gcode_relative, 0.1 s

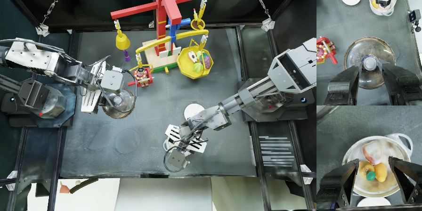R -194 -93 51, -22 11 -97, 50 87 -1, 52. L -59 131 261, -9 -47 -88, -98 18 1, 25. Camera -257 -3 828, 29 0 -96, -2 -100 0

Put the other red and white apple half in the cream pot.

T1 G91 G1 X5.5 Y-1.1 Z13.7 A0.4 B0.0 C-0.6 S51.5
T2 G91 G1 X0.0 Y0.0 Z0.0 A0.0 B0.0 C0.0 S0.0
